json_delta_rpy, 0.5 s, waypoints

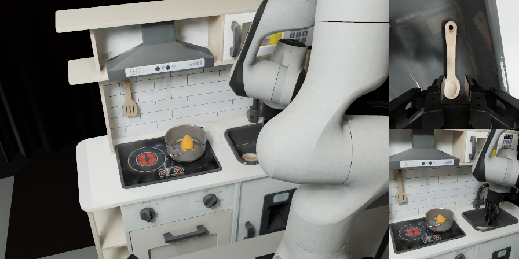R 426 -95 2, 3 11 -99, -96 30 1, 31. Camera -401 340 738, 78 -20 -60, -26 -97 -1

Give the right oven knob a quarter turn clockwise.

{"arm": {"position": {"x": -61.6, "y": 29.2, "z": 40.8}, "rotation": {"roll": -11.3, "pitch": 8.3, "yaw": 12.5}, "grip": 0.65}}
